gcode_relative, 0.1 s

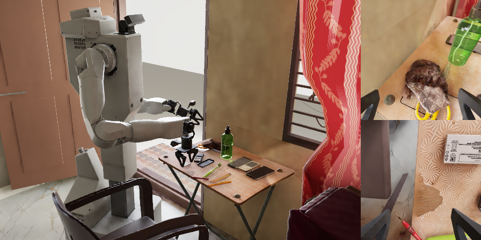R 492 -125 57, 1 0 -100, 40 91 0, 69. L 443 256 157, 93 1 -37, 1 -100 0, 89. Camera 1027 -1642 889, -33 88 -34, 94 35 0

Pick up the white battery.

T1 G91 G1 X-1.9 Y6.9 Z0.1 A0.3 B0.1 C0.4 S70.2
T2 G91 G1 X0.0 Y0.0 Z0.0 A0.0 B0.0 C0.0 S89.1
